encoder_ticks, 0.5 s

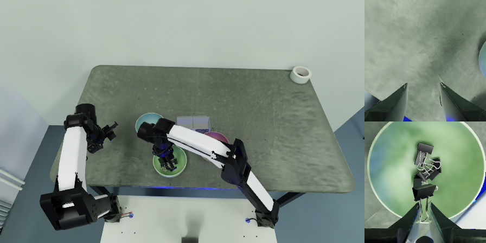R joints 65 131 126 -82 1 122, 202 112 106, 1 3 -100, -84 -54 -2, 9. L joints 13 69 64 -69 4 -29, 238 345 163, 24 0 -97, 65 -74 16, 35. Camera -162 34 922, 56 0 -83, 2 -100 1
2790,3542,3481,1121,2056,3439,9,2199,2835,2775,1258,2090,1719,35

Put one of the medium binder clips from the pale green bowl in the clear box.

2791,3561,3533,1070,2056,3436,0,2199,2835,2775,1258,2090,1719,34
